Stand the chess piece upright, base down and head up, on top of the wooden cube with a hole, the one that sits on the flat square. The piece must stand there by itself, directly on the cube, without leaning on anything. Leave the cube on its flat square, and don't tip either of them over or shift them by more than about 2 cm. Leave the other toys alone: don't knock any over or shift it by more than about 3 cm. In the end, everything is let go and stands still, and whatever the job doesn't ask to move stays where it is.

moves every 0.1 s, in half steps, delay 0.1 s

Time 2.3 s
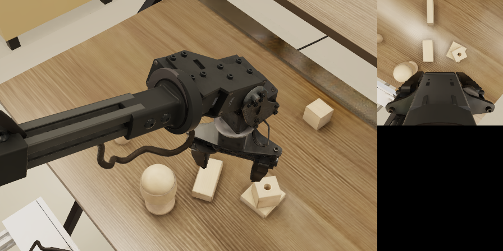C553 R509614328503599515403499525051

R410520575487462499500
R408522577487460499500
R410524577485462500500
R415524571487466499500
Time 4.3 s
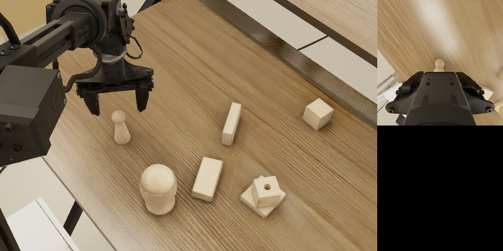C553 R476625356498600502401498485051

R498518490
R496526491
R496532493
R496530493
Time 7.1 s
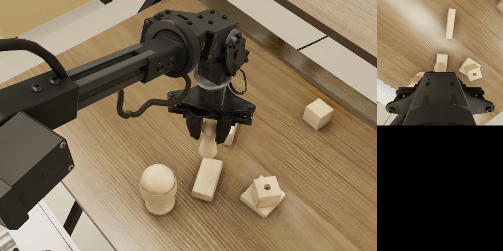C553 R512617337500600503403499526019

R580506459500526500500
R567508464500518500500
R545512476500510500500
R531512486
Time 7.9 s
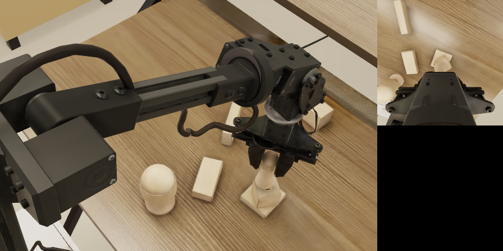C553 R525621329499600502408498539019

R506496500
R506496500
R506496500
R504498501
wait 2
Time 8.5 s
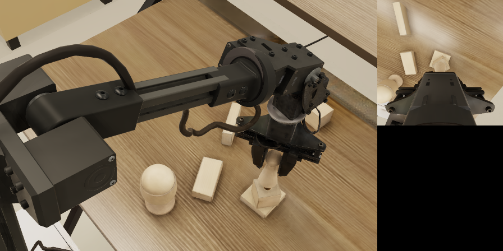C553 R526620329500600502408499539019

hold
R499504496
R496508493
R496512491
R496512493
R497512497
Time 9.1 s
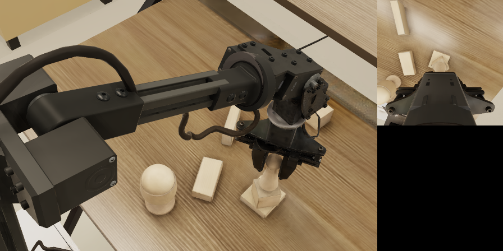C553 R526622329501600503408500539019

R497510497
R497508497
R497508497
R498506499
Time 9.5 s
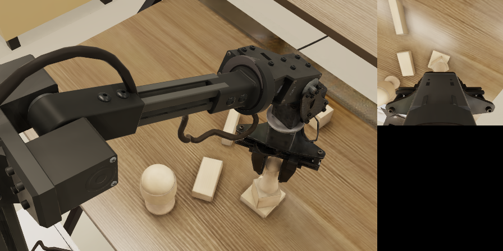C553 R527623328501600503408500539019

R498504499
R498504499
R498504499
R498504499
hold
R498502499
R498502499500500500517
R498502499500500500517
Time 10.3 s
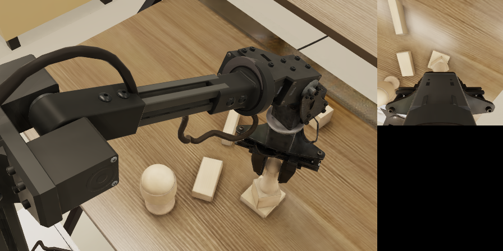C553 R526623328501600503408500539022

R498500499500500500512
R500496502
hold
hold
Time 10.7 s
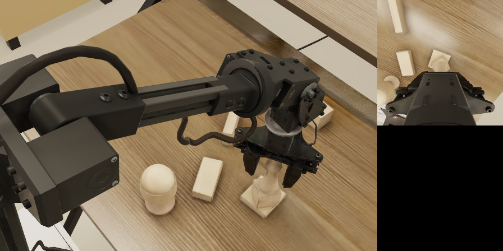C553 R526624328501600503408500539036

hold
R500486500500500500515
R502476500500500500515
R500458500500500500509
R500440502
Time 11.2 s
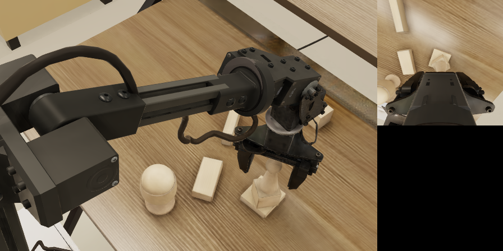C553 R526622328499600502408499539050

R502442501
R502454501
R502474500
R500488500
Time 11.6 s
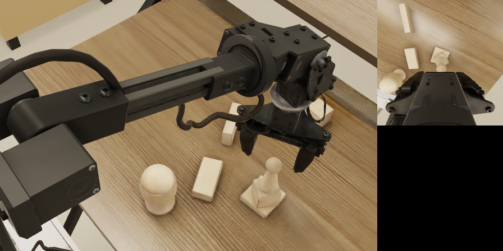C553 R526613328500600503408499538050

R500494500
R500494500
R500496500
R500496500
R500496500
hold
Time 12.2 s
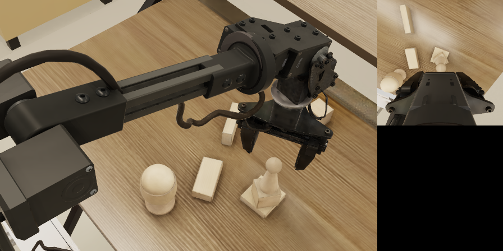C553 R526612328500600503408499538050

hold
hold
hold
hold
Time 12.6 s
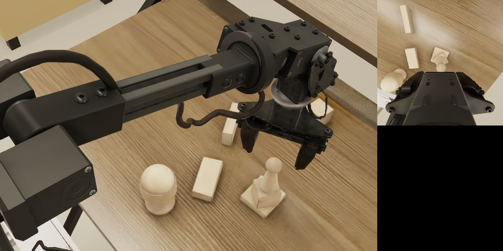C553 R526612328500600503408499538050

hold
hold
hold
hold
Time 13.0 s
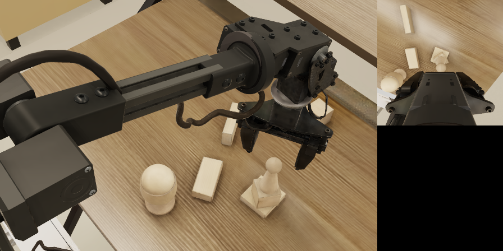C553 R526612328500600503408499538050

hold
hold
hold
hold
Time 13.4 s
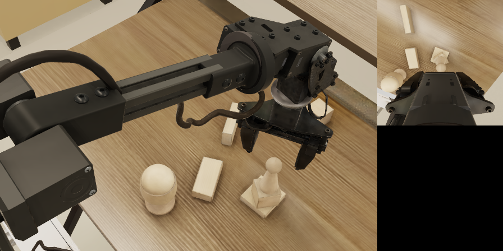C553 R526612328500600503408499538050

done
